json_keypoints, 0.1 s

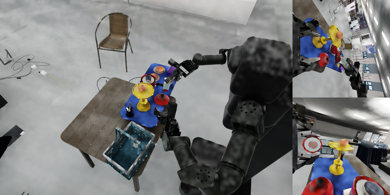R 447 -116 334, 48 85 -23, 8 -31 -95, 48. L 406 108 329, 56 -76 -32, -82 -54 -16, 63. Camera 228 750 1192, 26 -60 -75, -92 -39 0
{"right": {"points": [389.0, -217.9, 361.9, 444.0, -106.1, 366.0, 449.3, -126.8, 301.8]}, "left": {"points": [338.2, 199.1, 368.2, 371.6, 85.3, 322.7, 440.2, 130.7, 336.0]}}

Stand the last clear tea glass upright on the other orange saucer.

{"right": {"points": [400.2, -244.9, 368.8, 460.5, -144.7, 339.5, 462.0, -154.3, 318.8]}, "left": {"points": [353.6, 214.1, 367.3, 392.0, 107.1, 311.4, 456.3, 156.4, 320.7]}}
